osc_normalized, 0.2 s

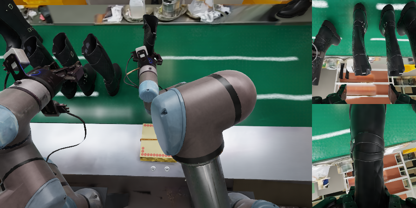R 698 72 217, 98 8 -20, -3 97 23, 49. L 437 316 393, 91 3 -42, -3 100 0, 74. Camera 79 3 780, 48 3 -88, 3 -100 -2

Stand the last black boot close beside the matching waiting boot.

[-0.137, 0.199, -0.015, -0.138, -0.002, 0.019, 0.79, 0.000, 0.000, 0.000, 0.000, 0.000, 0.000, -0.71]
